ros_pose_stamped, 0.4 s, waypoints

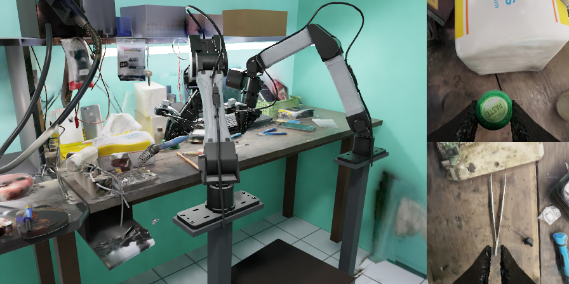R 361 -96 64, 3 25 -97, 99 -13 0, 12. L 406 200 66, 22 60 -77, 94 -34 0, 31. Camera -567 785 416, 75 -60 -30, -62 -78 1
right_pose: {position: {x: 0.3613, y: -0.0957, z: 0.0636}, orientation: {x: -0.745, y: -0.655, z: -0.096, w: 0.083}}
right_gripper: {position: 0.0121}
left_pose: {position: {x: 0.4064, y: 0.2003, z: 0.0660}, orientation: {x: -0.771, y: -0.538, z: -0.278, w: 0.195}}
left_gripper: {position: 0.0311}

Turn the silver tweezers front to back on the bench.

right_pose: {position: {x: 0.3658, y: -0.0710, z: 0.0402}, orientation: {x: -0.746, y: -0.654, z: -0.093, w: 0.087}}
right_gripper: {position: 0.0360}
left_pose: {position: {x: 0.4063, y: 0.2008, z: 0.0656}, orientation: {x: -0.774, y: -0.536, z: -0.275, w: 0.194}}
left_gripper: {position: 0.0204}
